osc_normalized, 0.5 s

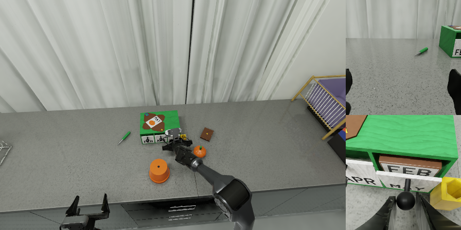R 465 -70 62, 75 13 -64, 17 -98 0, 19. L 188 291 103, 100 2 1, 2 -100 -6, 100. Camera -50 -27 854, 66 -4 -75, -7 -100 0

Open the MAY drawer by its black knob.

[-0.079, -0.004, -0.071, 0.000, 0.000, 0.000, 0.75, 0.000, 0.000, 0.000, 0.000, 0.000, 0.000, -1.00]
